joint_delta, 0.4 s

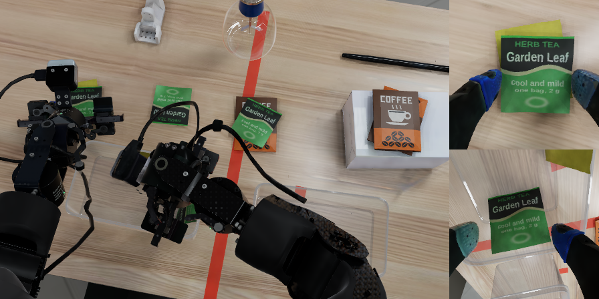R joints 38 -5 -76 61 29 11 -78, 231 64 63, 6 0 -100, 97 -23 6, 69. L joints -20 -18 9 43 -26 5 23, 370 278 14, 60 15 -79, 24 -97 0, 64. Camera 53 -32 911, 30 6 -95, 18 -98 0

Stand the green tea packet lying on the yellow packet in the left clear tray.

R511510533546534507459499 L517491496557498513537494
